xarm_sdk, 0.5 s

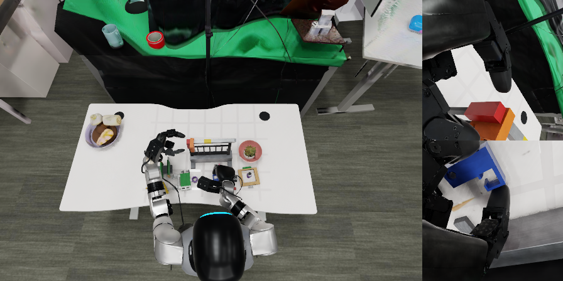R 288 -23 16, -2 34 -94, 100 2 -1, 42, tips -9 63 128, -2 115 127, -44 50 62. L 396 105 228, -4 -98 -19, -98 8 -19, 48, tips -16 -58 127, -17 -116 126, -52 -47 58. Camera 1 3 1077, 42 -2 -91, -8 -100 -2
right.set_servo_cartesian([288.3, -23.3, 16.3, -179.4, -20.1, 91.0])
right.set_gripper_position(345)
right.move_thumb(-8.9, 62.9, 128.4)
right.move_index(-1.9, 115.0, 127.1)
right.move_middle(-43.8, 50.5, 62.0)
left.set_servo_cartesian([395.6, 104.6, 228.4, -135.2, -74.8, -138.4])
left.set_gripper_position(405)
left.move_thumb(-16.3, -57.6, 127.2)
left.move_index(-17.1, -116.4, 126.2)
left.move_middle(-51.6, -47.5, 58.4)

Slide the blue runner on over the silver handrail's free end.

right.set_servo_cartesian([289.9, -26.2, 45.5, -180.4, -19.7, 90.8])
right.set_gripper_position(230)
right.move_index(-1.9, 115.1, 127.1)
left.set_servo_cartesian([395.7, 104.4, 228.5, -135.3, -74.7, -138.2])
left.set_gripper_position(451)
left.move_thumb(-16.3, -57.7, 127.2)
left.move_index(-16.9, -115.7, 126.2)
